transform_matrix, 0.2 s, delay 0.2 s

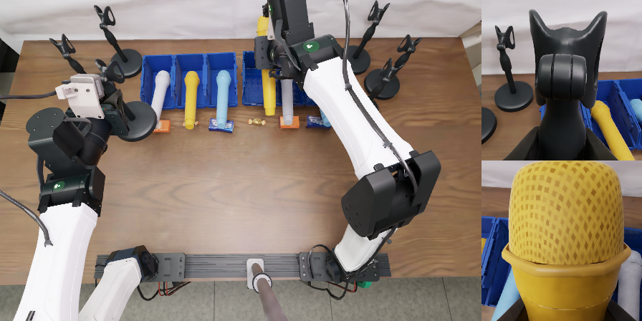R 507 -64 255, 68 21 -71, 18 -98 -12, 36. L 367 278 286, 95 -6 -29, -5 -100 2, 25. Camera 57 -4 791, 30 1 -95, 0 -100 -1
right matrix: 0.716 0.176 0.676 0.507 0.044 -0.977 0.207 -0.064 0.697 -0.119 -0.707 0.255; gripper: 0.036
left matrix: 0.295 -0.054 0.954 0.367 0.006 -0.998 -0.058 0.278 0.955 0.022 -0.294 0.286; gripper: 0.025

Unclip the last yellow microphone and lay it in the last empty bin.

right matrix: 0.814 0.077 0.576 0.523 -0.006 -0.990 0.140 -0.056 0.581 -0.117 -0.805 0.208; gripper: 0.000
left matrix: 0.228 0.105 0.968 0.394 0.026 -0.994 0.102 0.338 0.973 0.002 -0.229 0.294; gripper: 0.000
